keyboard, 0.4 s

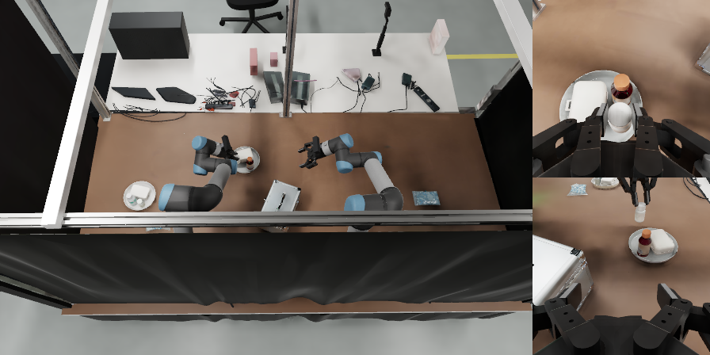R 185 1821 1025, -79 62 -2, -2 1 100, 85. L -173 1889 1081, 59 78 18, 28 1 -96, 27. Camera 2055, 0 89 45, 100 0 0

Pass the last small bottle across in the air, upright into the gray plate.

L> d1 f23 s1 x15
